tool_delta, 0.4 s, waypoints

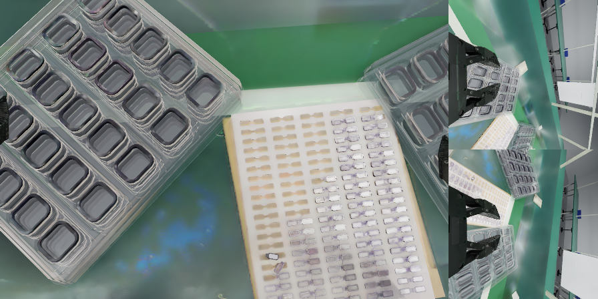R 278 652 190, -27 65 71, 93 -2 37, 47. L -280 649 237, 33 57 76, 91 2 -41, 47. Camera 863, 0 97 25, 100 0 0

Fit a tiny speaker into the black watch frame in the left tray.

R417364534504506498499 L486569631468500519500
